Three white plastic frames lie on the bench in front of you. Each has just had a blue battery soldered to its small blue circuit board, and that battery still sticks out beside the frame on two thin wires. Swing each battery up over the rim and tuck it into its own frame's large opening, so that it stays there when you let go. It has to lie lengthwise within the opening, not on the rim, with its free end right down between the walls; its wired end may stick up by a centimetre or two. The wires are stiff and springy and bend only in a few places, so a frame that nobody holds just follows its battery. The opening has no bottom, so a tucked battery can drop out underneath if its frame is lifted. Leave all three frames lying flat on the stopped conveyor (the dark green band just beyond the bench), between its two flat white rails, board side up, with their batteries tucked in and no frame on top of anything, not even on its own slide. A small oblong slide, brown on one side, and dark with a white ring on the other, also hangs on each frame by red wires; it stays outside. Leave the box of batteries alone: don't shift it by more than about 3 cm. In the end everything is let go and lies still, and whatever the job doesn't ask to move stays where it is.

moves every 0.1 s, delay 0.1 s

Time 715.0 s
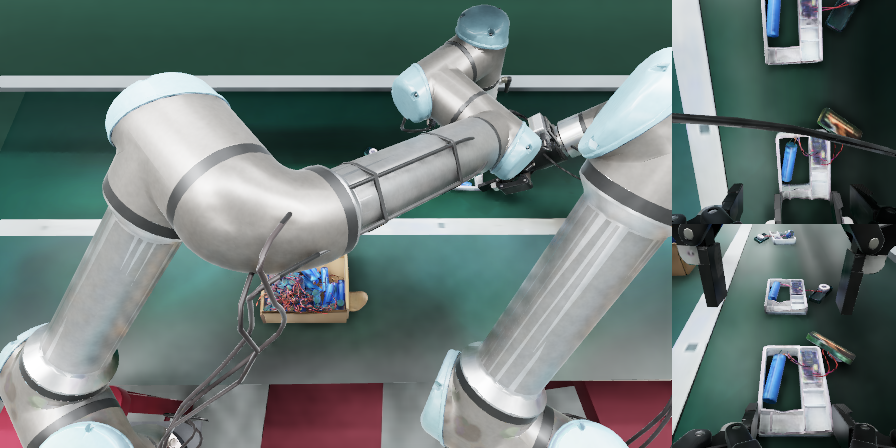C562 R575720392426567500502503600063 L565703390515599495509504600086

hold
hold
hold
hold
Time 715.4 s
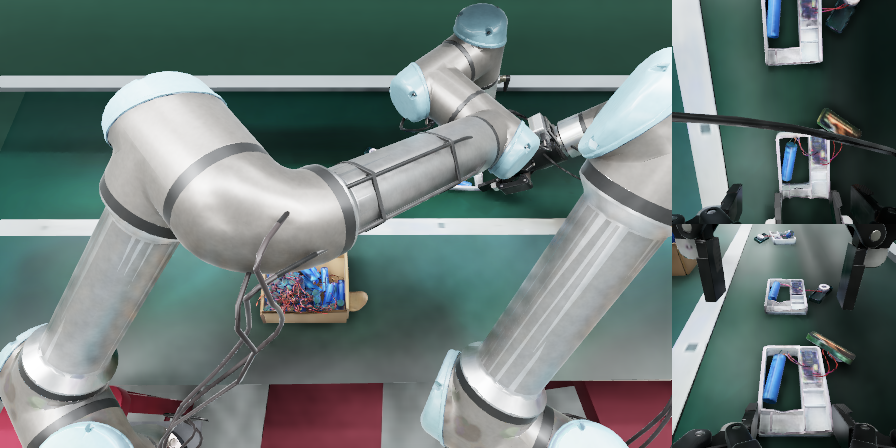C562 R575720392426567500502503600063 L564702390516599495509504600087

hold
R500500500500500500517
R500500500500500500517
R500500500500500500522
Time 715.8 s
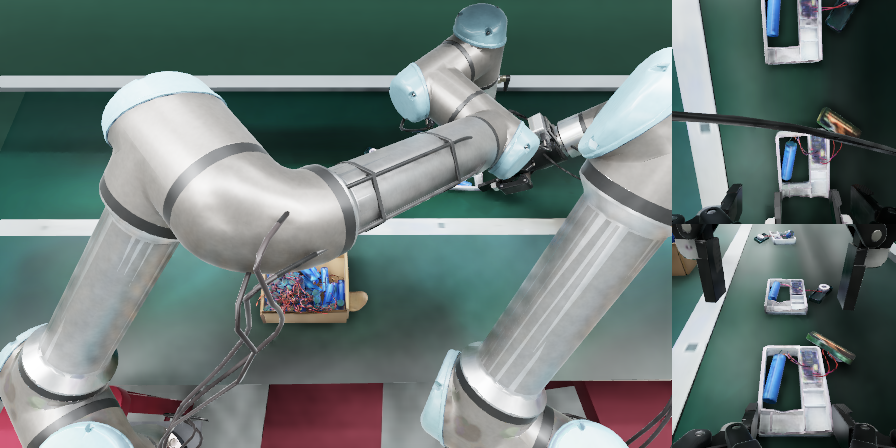C562 R575720392426567500502503600063 L565702390516599495509504600087

R500499500500500500522
R503489500500500500522
R506478499500500500507
R513460499500500500505
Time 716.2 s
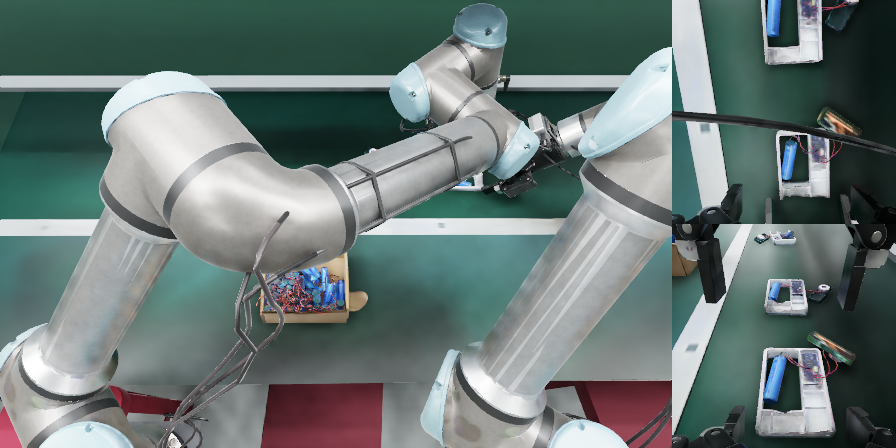C562 R575719392426567500502503600084 L565702390516599495509504600087

R520445499
R517453499
R513465499
R508479500
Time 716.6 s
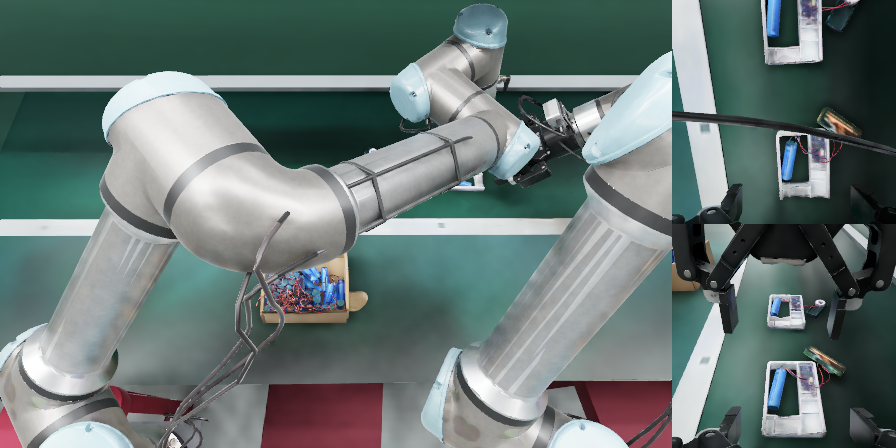C562 R578709392426567500502503600087 L564702390516599495509504600087

R504489500
R502495500
R501498500
hold
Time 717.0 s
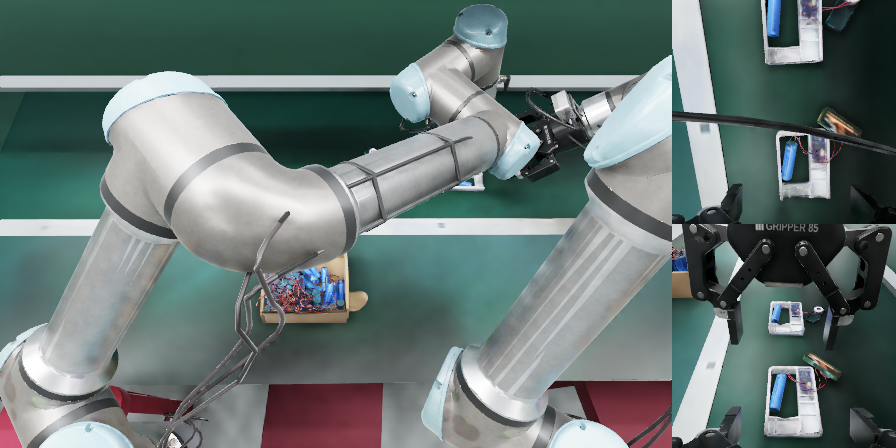C562 R580705392426567500502503600087 L564702390516599495509504600087

hold
R500502500
R500502500
R500502500
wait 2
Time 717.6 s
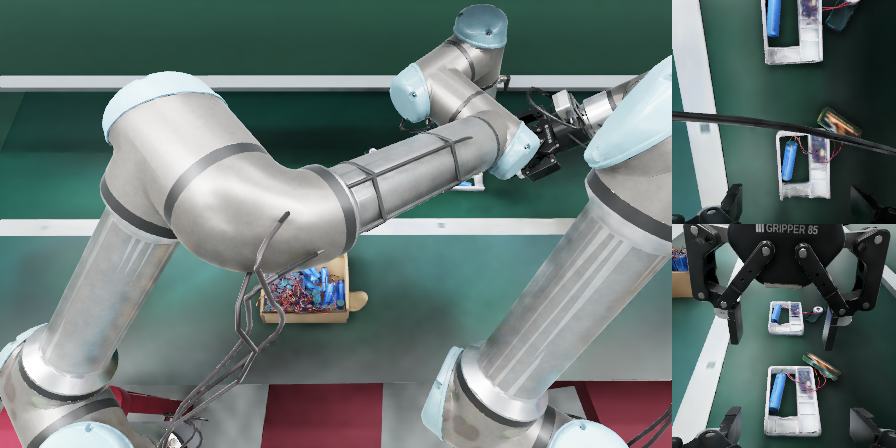C562 R580704392426567500502503600087 L564702390516599495509504600087

hold
hold
hold
hold
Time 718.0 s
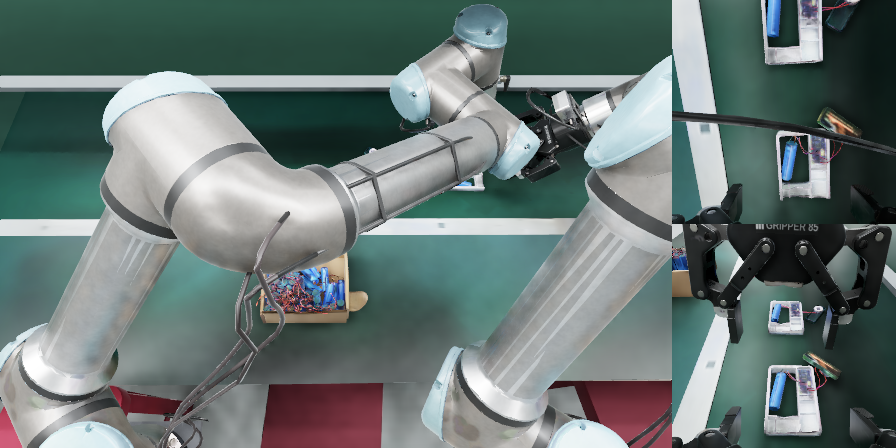C562 R580705392426567500502503600087 L564702390516599495509504600087

hold
hold
hold
hold
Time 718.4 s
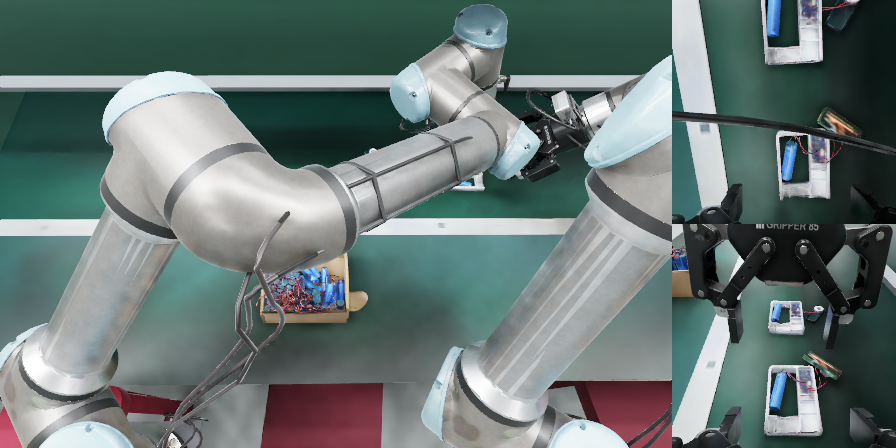C562 R580705392426567500502503600087 L565702390516599495509504600087

hold
hold
hold
hold
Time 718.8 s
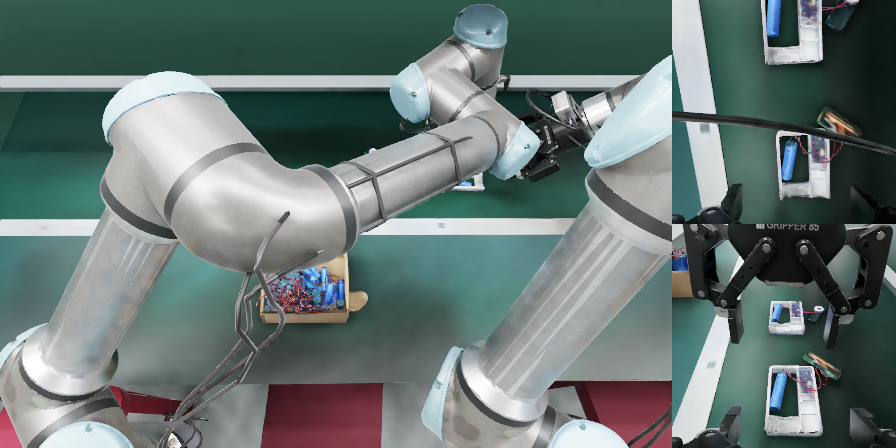C562 R580705392426567500502503600087 L565702390516599495509504600087

hold
hold
hold
hold
